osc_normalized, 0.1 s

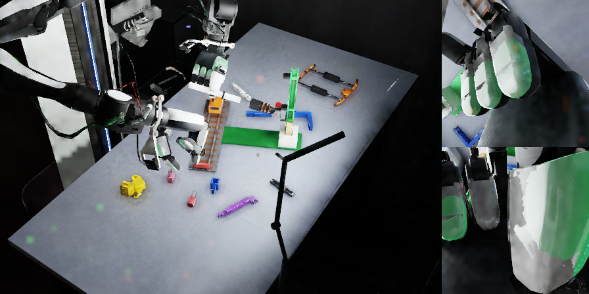R 440 -191 134, 0 1 -100, -49 -87 -1, 32, tips 34 101 73, 35 44 78, 22 75 8, 38 73 -4, 53 71 -16. L 355 50 161, 78 -61 -15, -26 -8 -96, 11, tips 28 -91 76, 26 -53 78, 19 -74 16, 36 -73 4, 52 -73 -7. Camera 999 -866 1044, -40 59 -70, 83 56 0

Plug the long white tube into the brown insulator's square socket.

[0.000, 0.000, 0.000, 0.000, 0.000, 0.000, 0.23, 0.000, 0.000, 0.000, 0.000, 0.000, 0.000, 0.000, 0.000, 0.000, 0.000, 0.000, 0.000, 0.000, 0.000, 0.000, 0.019, 0.005, -0.004, -0.012, 0.007, 0.020, 1.00, 0.000, 0.000, 0.000, 0.000, 0.000, 0.000, 0.000, 0.000, 0.000, 0.000, 0.000, 0.000, 0.000, 0.000, 0.000]
